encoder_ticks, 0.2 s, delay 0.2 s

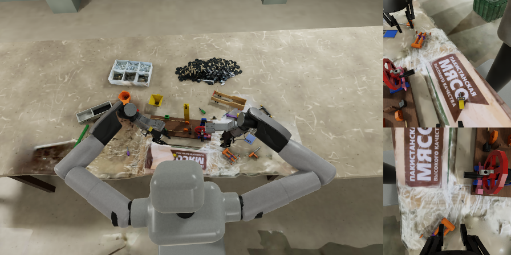R joints 120 70 -110 -118 37 51 70, 343 -190 123, 8 28 -96, 99 -12 4, 27. L joints -90 54 89 -94 -39 3 -80, 374 94 111, -23 -60 -77, -86 50 -13, 29. Camera -122 -22 1145, 48 -1 -88, -5 -100 -1
3416,2850,800,702,2467,2625,2849,27,1026,2660,3060,980,1601,2082,1142,29

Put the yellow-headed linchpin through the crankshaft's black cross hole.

3416,2850,800,702,2467,2625,2849,27,1002,2653,3181,988,1545,2056,1156,28
